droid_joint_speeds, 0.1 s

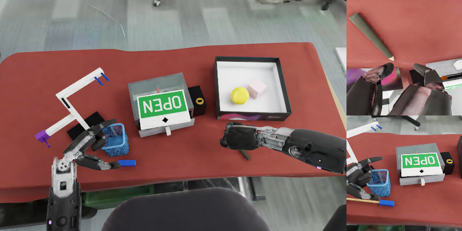R joints -58 -71 82 -97 76 -11 -12, 348 -229 56, 52 22 -83, -11 98 19, 36, tips 19 7 142, 21 69 146, 4 36 88, -12 31 84, -31 31 83. L joints -15 7 5 -96 -4 -11 -51, 346 119 174, -8 -100 5, 89 -5 45, 103, tips 10 -22 135, 11 109 141, 15 37 84, 30 31 80, 47 27 75. Camera 98 -6 766, 46 -7 -89, -16 -99 -1

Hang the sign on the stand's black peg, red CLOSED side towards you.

[0.22, -0.19, -0.05, -0.03, 0.82, -0.24, -0.33, 0.66, 0.000, 0.000, 0.000, 0.000, 0.000, 0.000, 0.000, 0.000, 0.000, 0.000, 0.000, 0.000, 0.000, 0.000, 0.000, 0.00, 0.00, 0.00, 0.00, 0.00, 0.00, 0.00, 0.00, 0.000, 0.000, 0.000, 0.000, 0.000, 0.000, 0.000, 0.000, 0.000, 0.000, 0.000, 0.000, 0.000, 0.000, 0.000]
